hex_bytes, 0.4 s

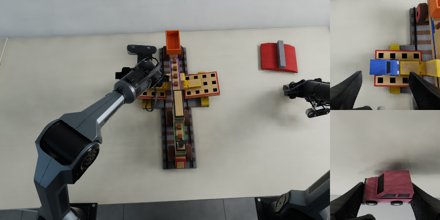R 484 791 476, -11 78 62, -98 1 -19, 72. L -83 696 454, -17 85 50, 98 17 4, 79. Camera 827, 0 90 43, 100 0 0

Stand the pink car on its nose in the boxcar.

6E68FA83087D7DF488B1C80080080080080080034A
